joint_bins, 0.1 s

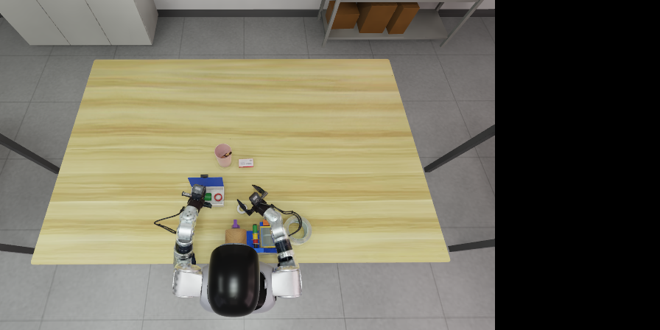R joints -12 -11 15 4 0 15 30, 336 -24 63, 69 64 -33, -70 71 -8, 84. L joints -19 18 4 -40 -10 84 -10, 336 149 141, 85 -16 -51, 23 97 8, 8. Camera 14 -26 1101, 40 0 -92, 0 -100 0

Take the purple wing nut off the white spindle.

128 128 128 128 128 128 128 255 129 139 122 125 126 124 121 6
